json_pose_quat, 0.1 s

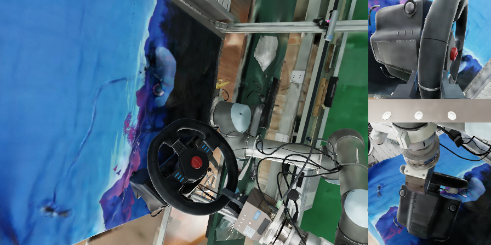R 369 200 305, 15 -25 -96, 50 -82 29, 32. Camera 989 -45 577, -81 10 -58, -59 -18 79
{"arm": {"position": [0.369, 0.200, 0.305], "rotation": [0.142, 0.952, 0.268, 0.040], "gripper": 0.032}}

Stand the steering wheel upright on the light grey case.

{"arm": {"position": [0.340, 0.175, 0.345], "rotation": [0.140, 0.937, 0.316, 0.047], "gripper": 0.000}}
